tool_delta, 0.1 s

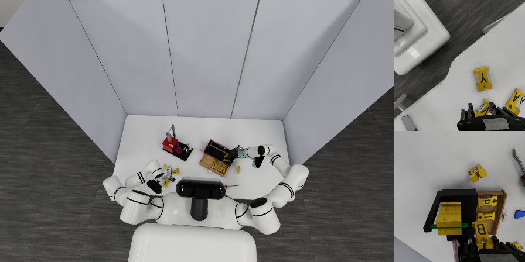R 193 1305 543, -48 84 26, -49 -1 -87, 36. L -165 1383 428, 11 98 19, -78 -3 62, 36. Camera 1458, 0 88 48, 100 0 0

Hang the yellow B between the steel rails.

R500500500500500500488 L539515502501508482501
